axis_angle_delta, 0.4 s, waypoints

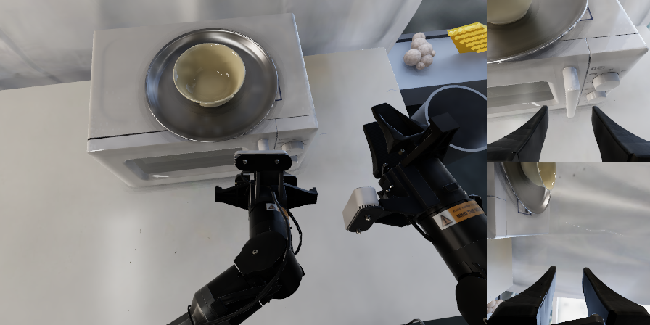R 361 -223 418, 95 21 -22, 22 2 98, 29. L 366 -85 240, 73 -9 -67, -13 -99 -1, 48. Camera 197 -30 781, 34 -4 -94, -11 -99 0

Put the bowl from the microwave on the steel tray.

right gripper: 3.0
left position: -0.2 -0.1 0.2; rotation: -0.54 -0.31 -0.78 0.3; gripper: 4.8
